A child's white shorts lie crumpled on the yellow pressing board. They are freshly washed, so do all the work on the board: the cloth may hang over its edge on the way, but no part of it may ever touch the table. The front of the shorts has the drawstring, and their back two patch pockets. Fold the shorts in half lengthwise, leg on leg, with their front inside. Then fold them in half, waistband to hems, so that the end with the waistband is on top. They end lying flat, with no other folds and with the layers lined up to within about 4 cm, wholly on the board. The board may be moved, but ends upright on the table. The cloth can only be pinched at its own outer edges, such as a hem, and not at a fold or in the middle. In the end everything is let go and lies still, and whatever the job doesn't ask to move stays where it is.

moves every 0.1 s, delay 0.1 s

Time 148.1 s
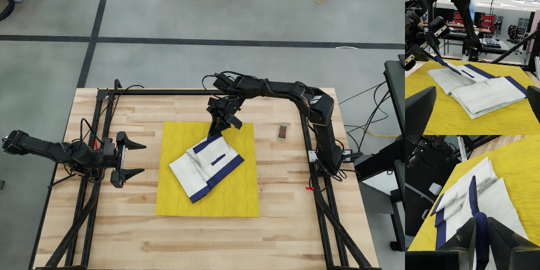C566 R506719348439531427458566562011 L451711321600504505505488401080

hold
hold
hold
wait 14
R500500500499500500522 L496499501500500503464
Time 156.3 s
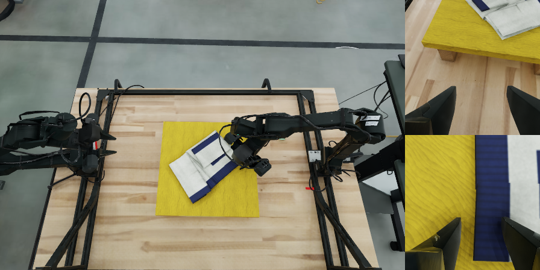C566 R531731321462588471435496576036 L425708330572568513520498402044

R501499501500501500464
R500499500500500500477
R500500500500500500488
R500499499500500500488
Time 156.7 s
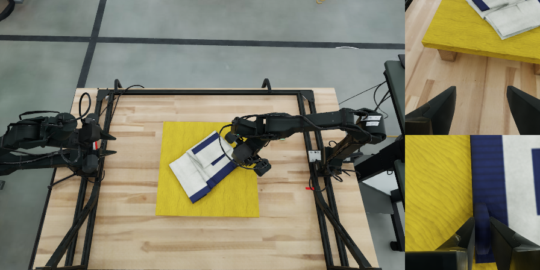C566 R531731321461588472436496577012 L425708330572568513520498402044

R500499499500500500488
hold
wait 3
R499493501501500501490
R499487502
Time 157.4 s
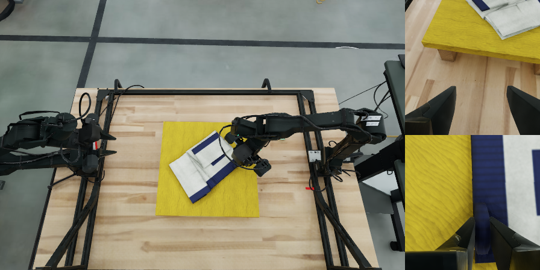C566 R531730321461588472436496577012 L425708330572568513520498402044

R497478503505499505490
R496473505509500508490
R496471504510500509490
R495470505510500509490
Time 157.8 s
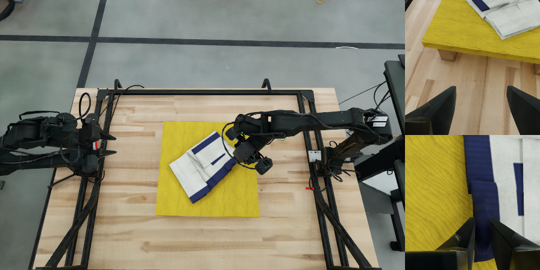C566 R530722322455587479436485576012 L425708330572568513520498402044

R498482503506500505490
R500493501503500501490
hold
hold
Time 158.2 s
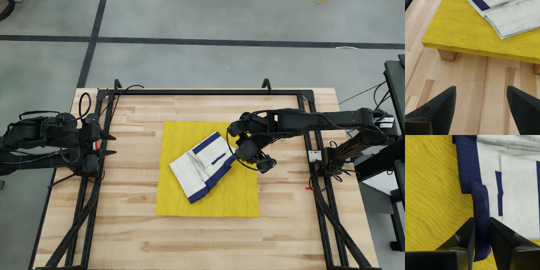C566 R530716323450586486437476574012 L425708330572568513520498402044

hold
hold
hold
hold
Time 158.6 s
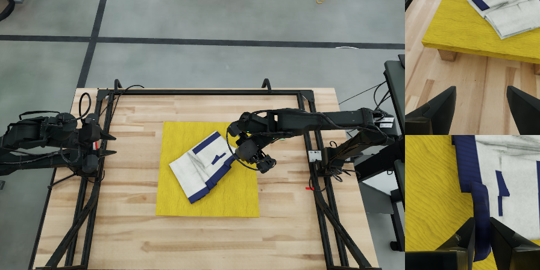C566 R530716323450586486437476574012 L425708330572568513520498402044

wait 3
R498493498502497503490
R496485497505494506490
R495475495509491509490
R494469493511490510490
R493466492511489512490
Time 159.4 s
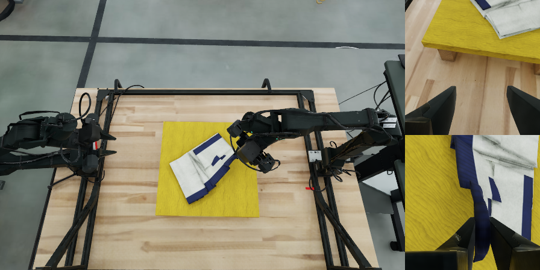C566 R528710321444582488433465566012 L425708330572568513520498402044

R493466492511489512490
R494467492510488512490
R493465492510489513490
R493466492509489514490
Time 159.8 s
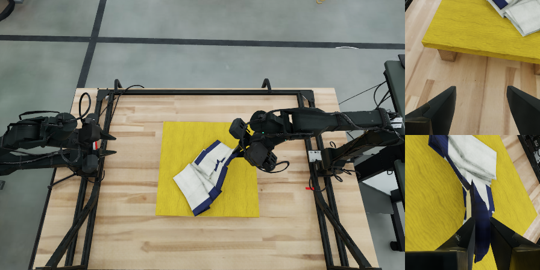C566 R526698318434574489431445548012 L425708330572568513520498402044

R493466491508489514490
R491462493509490516490
R488460492508491516490
R482454493509495517490
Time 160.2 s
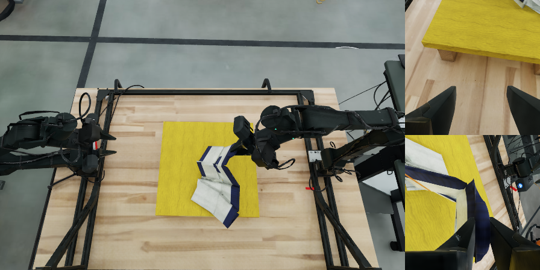C566 R522683315420559486440425529012 L425708330572568513520498402044

R478450493509498517490
R475448494509500518490
R475449494508501518490
R475449493508500518490
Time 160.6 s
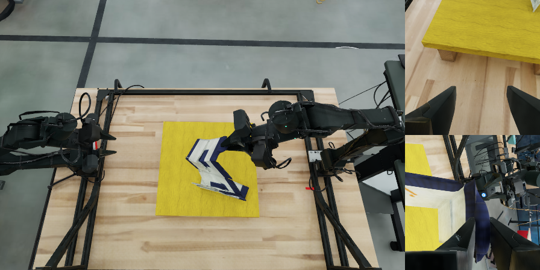C566 R513667313410542490457412519012 L425708330572568513520498402044

R475449493509500517490
R475449494509501518490
R475448494509501518490
R474449495509501518490
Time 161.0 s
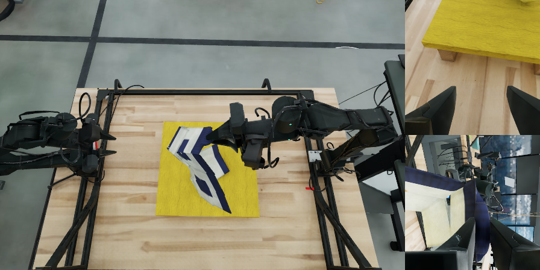C566 R501646310402517494483402506012 L425708330572568513520498402044

R472451494509501518490
R468469496507501514490
R465487498505502510490
R465498500504502507490
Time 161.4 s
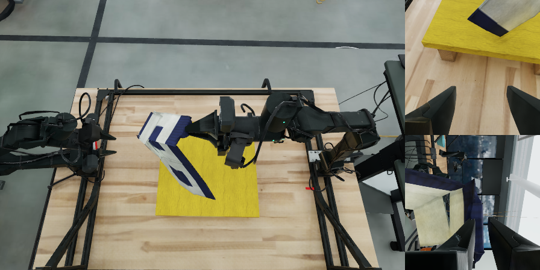C566 R487634309400498496502400496012 L425708330572568513520498402044

R478499501503501505490
R483498500502501504490
R483500500501501503490
R482502500501501503490
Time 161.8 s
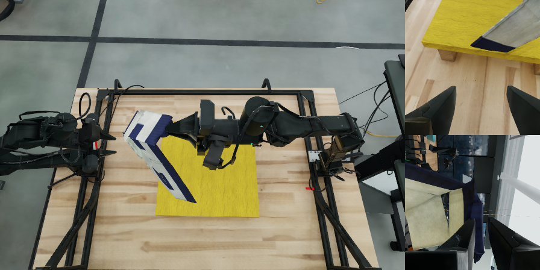C566 R478634309400493498507401493012 L425708330572568513520498402044

R486501499501501503490
R490499501
R492499500501500502490
R494499500
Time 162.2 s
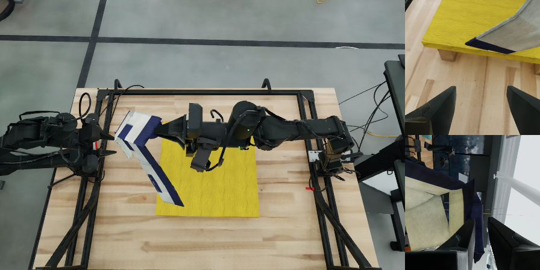C566 R473635309400490499510401491012 L425708330572568513520498402044

R495499500
R495499501501501501490
R495499501
R495500499
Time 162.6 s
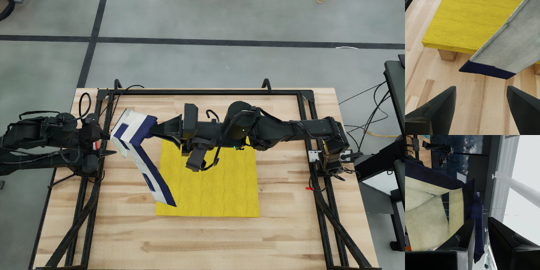C566 R470636309401489499511401490012 L425708330572568513520498402044

R496499500500500501490
R498499500
hold
hold
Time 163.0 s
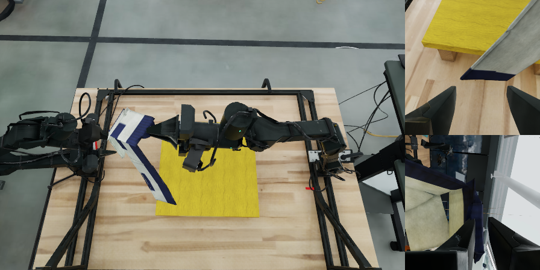C566 R469636309401489499511401489012 L425708330572568513520498402044

hold
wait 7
R501510499499500498490
R501521499497500496490
R514522502496499494490
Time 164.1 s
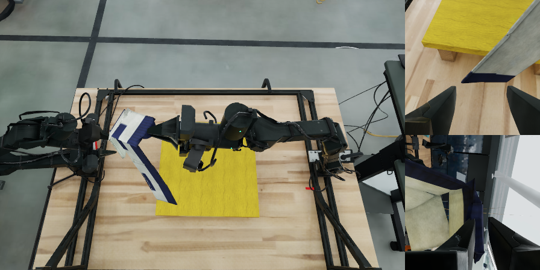C566 R469640309400491499509401491012 L425708330572568513520498402044

R526520502496498492490
R528512502496498494490
R528510501496497494490
R532511501496497493490
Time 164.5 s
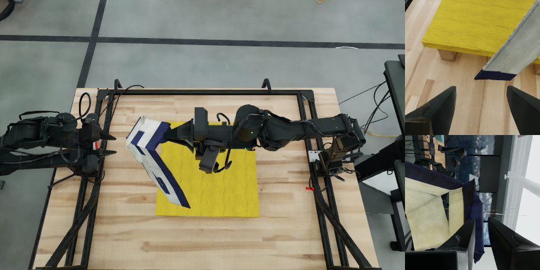C566 R479645310400499498501400496012 L425708330572568513520498402044

R528510502497498493490
R528512503497497494490
R529517505496495493490
R524517505497496493490
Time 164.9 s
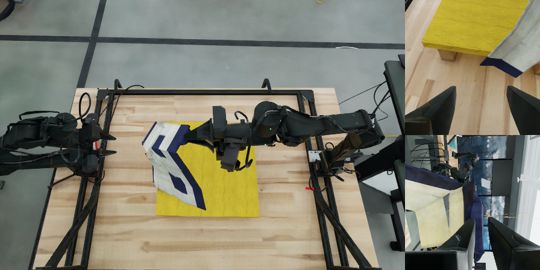C566 R491649311401508493492400501012 L425708330572568513520498402044

R522518507497495492490
R522524509496494491490
R519523509497494492490
R519523508497494493490
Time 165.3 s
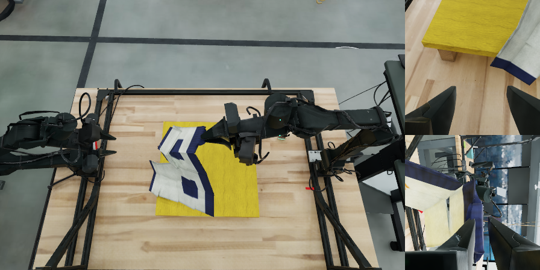C566 R502658314403520484479402505012 L425708330572568513520498402044

R522525509497493492490
R519522507497494493490
R518523509498494492490
R521525509498493491490
